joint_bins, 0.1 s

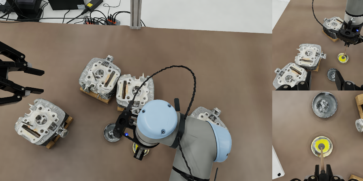R joints 23 -50 117 -113 105 7, 289 -71 199, -2 1 -100, 93 -37 -2, 15. L joints -58 -108 -135 -111 -135 2, 382 196 473, 18 -65 -74, -98 -16 -10, 44. Camera 210 -29 846, 40 -1 -92, 4 -100 3

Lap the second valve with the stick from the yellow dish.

128 127 127 129 128 128 0 128 128 128 128 128 128 128
